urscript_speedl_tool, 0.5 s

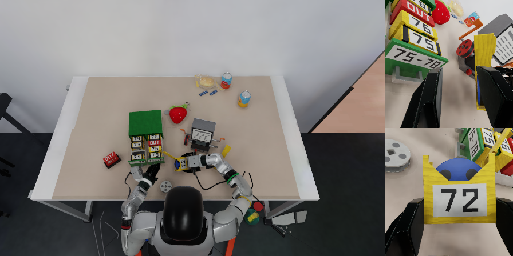R -21 1037 412, -87 49 6, -14 -35 93, 62. L -147 1000 388, 36 18 91, 69 -71 -13, 33. Camera 1107, 2 86 51, 100 -2 0

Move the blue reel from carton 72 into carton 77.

speedl(in_tool([0.001, 0.000, 0.000, 0.00, 0.00, 0.00]), a=5) # right
rq_move(77) # right
speedl(in_tool([-0.049, 0.038, 0.029, -0.19, -0.06, -0.13]), a=5) # left
rq_move(160) # left
